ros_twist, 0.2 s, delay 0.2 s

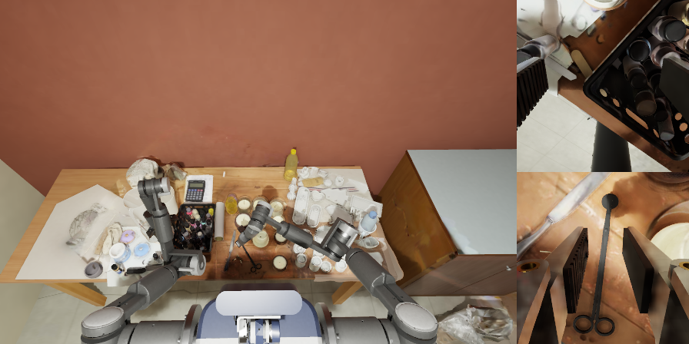R 441 65 102, 24 18 -95, 61 -79 1, 25. L 450 410 172, -7 0 -100, 65 -76 -5, 74. Camera -68 1 1277, 62 -1 -79, -2 -100 0

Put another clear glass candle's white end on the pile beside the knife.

right_twist: {linear: {x: 0.193, y: -0.146, z: 0.060}, angular: {x: 0.08, y: -0.13, z: -0.17}}
right_gripper: {position: 0.026}
left_twist: {linear: {x: 0.000, y: 0.000, z: 0.000}, angular: {x: 0.00, y: 0.00, z: 0.00}}
left_gripper: {position: 0.074}
